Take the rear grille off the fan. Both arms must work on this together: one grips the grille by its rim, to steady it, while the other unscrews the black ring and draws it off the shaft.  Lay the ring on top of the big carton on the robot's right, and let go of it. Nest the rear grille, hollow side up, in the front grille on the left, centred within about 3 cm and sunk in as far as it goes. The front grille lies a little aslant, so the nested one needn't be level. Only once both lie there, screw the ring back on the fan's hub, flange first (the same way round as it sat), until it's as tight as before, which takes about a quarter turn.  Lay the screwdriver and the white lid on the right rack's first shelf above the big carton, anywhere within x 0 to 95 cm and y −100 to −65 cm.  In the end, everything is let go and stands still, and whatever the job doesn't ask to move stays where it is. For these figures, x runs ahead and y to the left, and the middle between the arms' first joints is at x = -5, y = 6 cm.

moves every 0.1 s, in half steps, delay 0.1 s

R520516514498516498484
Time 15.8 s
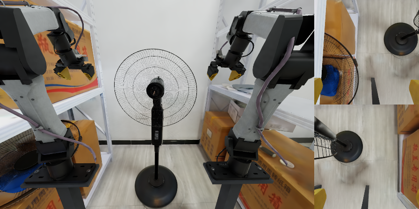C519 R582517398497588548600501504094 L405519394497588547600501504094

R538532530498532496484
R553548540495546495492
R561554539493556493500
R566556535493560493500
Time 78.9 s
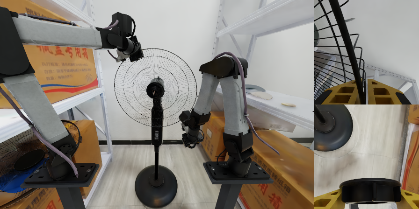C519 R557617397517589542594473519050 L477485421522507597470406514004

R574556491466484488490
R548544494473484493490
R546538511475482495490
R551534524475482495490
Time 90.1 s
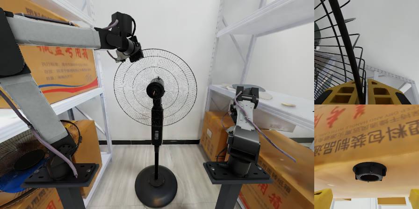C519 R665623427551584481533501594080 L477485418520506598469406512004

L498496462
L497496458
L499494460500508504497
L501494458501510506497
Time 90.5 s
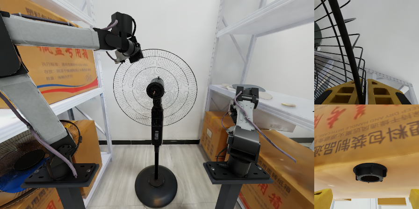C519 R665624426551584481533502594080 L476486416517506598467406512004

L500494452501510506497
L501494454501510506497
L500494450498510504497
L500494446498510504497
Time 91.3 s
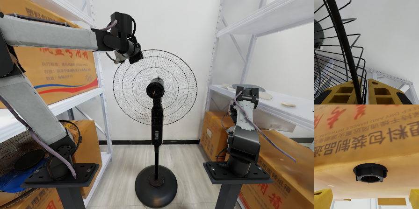C519 R665624426551584481533502594080 L476487414516505599468406510005

L501504492
L501504492
L504502496495506505497
L504500502493508505497
L505498505493508505497
L507494505491510505497
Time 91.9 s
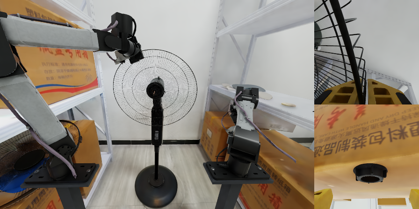C519 R665624426551584481533502594080 L476486415516505599467406510004

L507494505491512507497
L508492503491512509497
L510492503493514509497
L512490503493516509497
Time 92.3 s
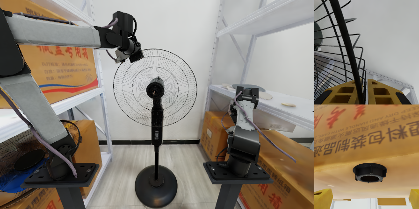C519 R665624427551584481533501594080 L476486418516509598467407514004

L512492499493516511497
L516492498493516511497
L516492496495518511497
L515492494497516510497
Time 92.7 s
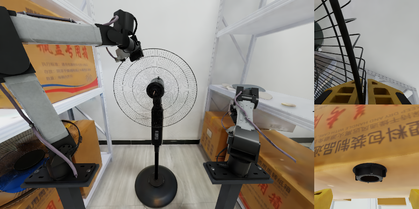C519 R665624427551584481533501594080 L476485420517512598467407517004

L517494490497516510497
L517494490497516510497
L515494488497516510497
L515494488497516510497
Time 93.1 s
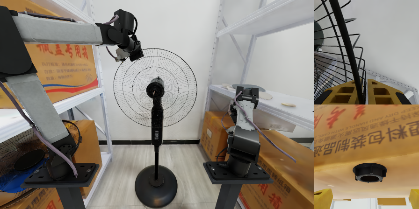C519 R665624427551584481533501594080 L476485420517513598467407518004

L517494488497516510497
L515492488499514508497
L513492486501514508497
L513492486501514508497
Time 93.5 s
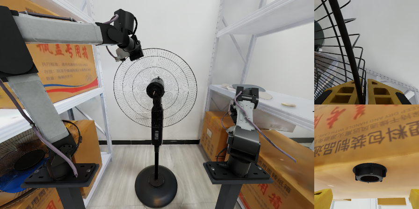C519 R665624427551584481533501594080 L476485421518514597468407519004

L515492486500514514497
L517486488500514516497
L517484488502514516497
L518482486504512516497
L518480482504514518497
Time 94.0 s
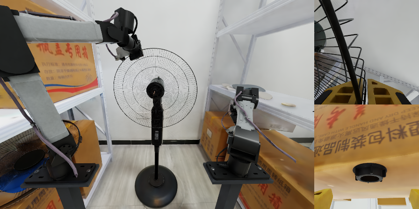C519 R665624427551584481533501594080 L476485421519516597471406521004

L518478480504512520497
L512474481508508515497
L502468484511502511497
L491458489515498504498
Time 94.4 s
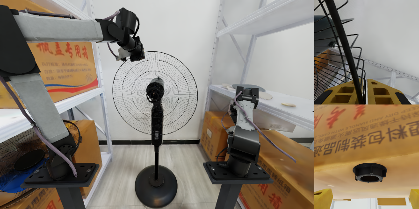C519 R665624427551584481533501594080 L480489418525523594481406528004

L487456491514496502498
L487456491514496502498
L487458491514496502498
L487458491514496502498
L487458491514496502498
L485460494514496502498
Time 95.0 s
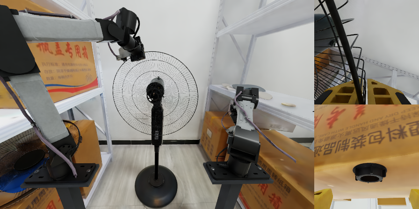C519 R665624427551584481533501594080 L481488418526523594483405528004

L483460494512494501498
L481464496512494497498
L479466496509492495498
L479468496507492495498
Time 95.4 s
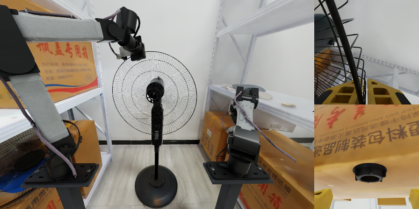C519 R665624427551584481533501594080 L481487418525521595486404525004

L483474496505494493498
L489478495503498494498
L496482496503500494498
L500486498501502494498
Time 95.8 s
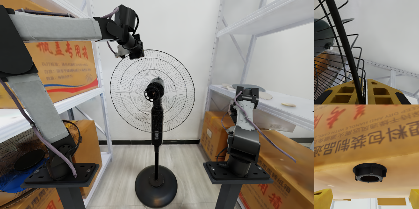C519 R665624427551584481533501594080 L479485417523519596485404523004

L502490498
L504494500
L504498500
L504500500
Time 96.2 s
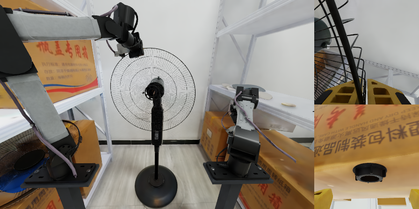C519 R665624427551584481533501594080 L479484417523518596483404522004

L506502499
L506502499
L504502500
hold
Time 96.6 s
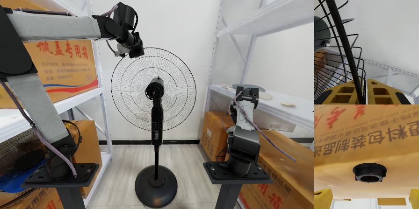C519 R665624427551584481533501594080 L479483417524518595482404522004

hold
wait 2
L509508489
L518514478
L514518464
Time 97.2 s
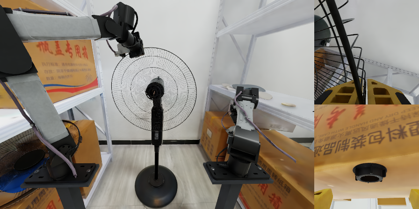C519 R665624427551584481533501594080 L481483416525517595483404522004

L505522455
L492528449498494502498
L486536449498492504498
L486544447497490506498
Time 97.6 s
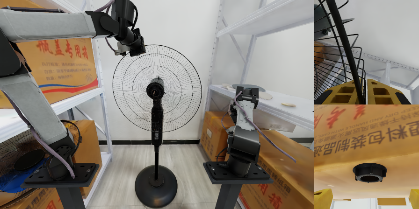C519 R665624427551584481533501594080 L482482408528515595481404521004

L487548443495492507498
L498554464492500519498
L503562488488506536498
L511572507486512550498
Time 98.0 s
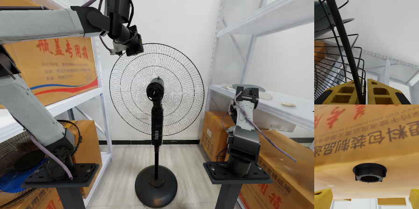C519 R665624427551584481533501594080 L481483398529516594483404522004

L521574510485520558498
L525560511487524558498
L528550513490526553498
L528552513490530553498
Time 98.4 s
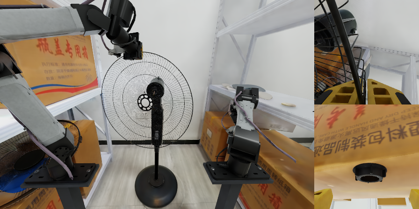C519 R665624427551584481533501594080 L482490397533531589509405530004

L528560513489530558498
L526570513487532562498
L524576513485532564498
L520578514487534564498
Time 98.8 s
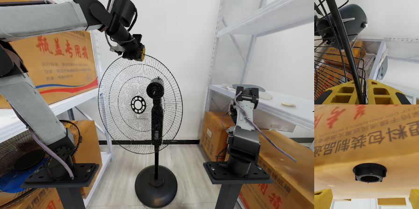C519 R665624427551584481533501594080 L484494397538544581532411534004

L518578514487536564498
L516580514488536566498
L514584513488538568498
L510590513488540568498
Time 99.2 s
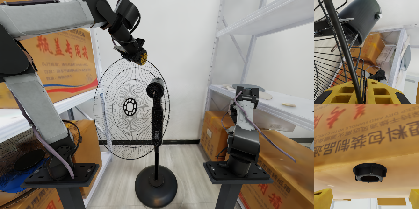C519 R665624427551584481533501594080 L485499397539558572554422533004

L506592513488540568498
L500594514486542570498
L498596514486542570498
L496600515486544570498
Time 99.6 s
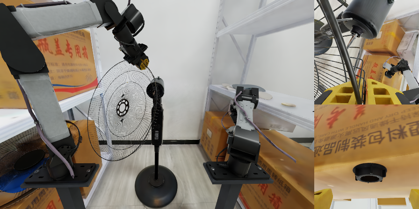C519 R665624427551584481533501594080 L486506397537570561573438528004

L491604513484546570498
L485610514482546569498
L482616514480546569498
L478624515478548569498
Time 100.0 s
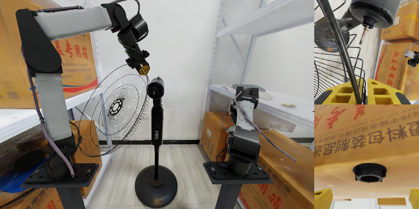C519 R665624427551584481533501594080 L487513397533580550586452519004

L476632515476550567498
L469636514475548565498
L467630512475544561498
L462620506476540557498
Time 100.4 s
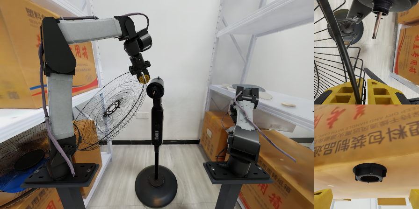C519 R665624427551584481533501594080 L487525398526590535595470506004

L458614503478534553498
L456604503482528550498
L454600501482524550498
L452602500482520550498
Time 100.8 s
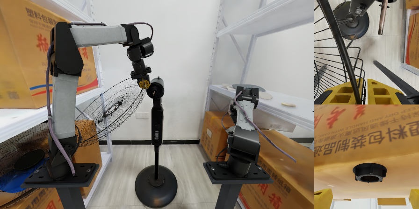C519 R665624427551584481533501594080 L487531399524593528597476497004

L452600500482518550498
L449594498483516548498
L447594498483516548498
L445594498483516548498
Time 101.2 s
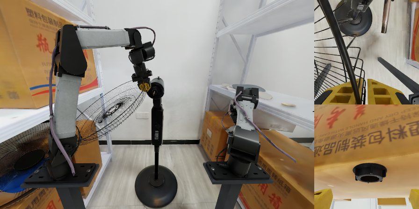C519 R665624427551584481533501594080 L487534399522595524598479495004

L445594498483516548498
L445592496483514548498
L445586494485514546498
L445582494485512546498
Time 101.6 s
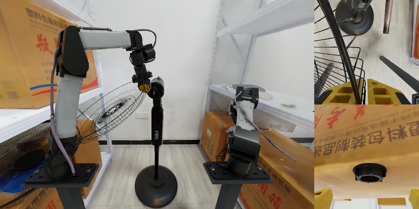C519 R665624427551584481533501594080 L487536399520595523598481493004

L445582494487512544498
L445580496487510544498
L445580496487510544498
L452566502490508539498
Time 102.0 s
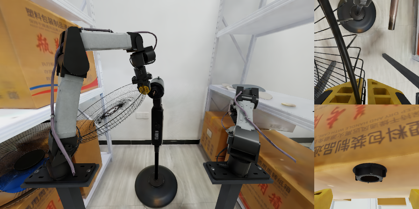C519 R665624427551584481533501594080 L485541398515597517599486491004

L460542507499506530498
L471518509505504522498
L477504511508502515498
L483500508507500509497
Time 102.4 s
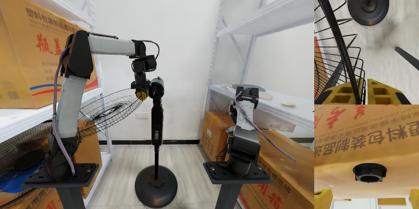C519 R665624427551584481533501594080 L482546398506599514599495488004

L489500505505498507497
L494500501
hold
hold
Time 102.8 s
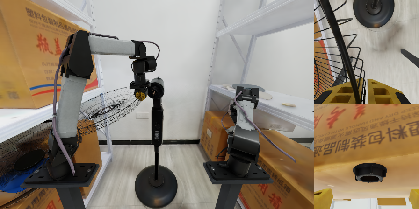C519 R665624427551584481533501594080 L480547399502599516599500487004

hold
hold
hold
hold
